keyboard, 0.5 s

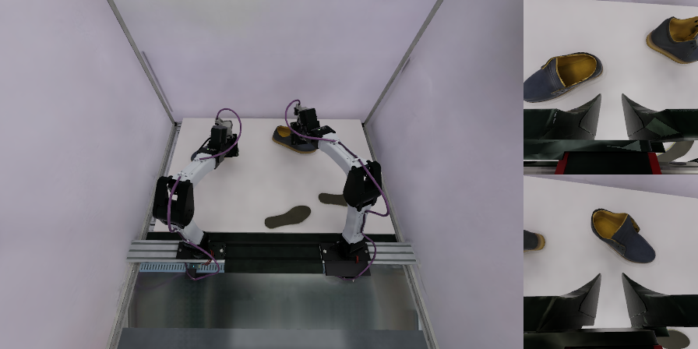R 167 780 647, -18 69 70, 98 6 19, 41. L -138 800 600, 20 61 77, 98 -17 -12, 40. Camera 946, 0 87 50, 100 0 0

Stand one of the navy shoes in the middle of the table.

R> a34 f19 w53 i3 e9 j6 x1 L> a13 f11 w36 k5 q11 l4
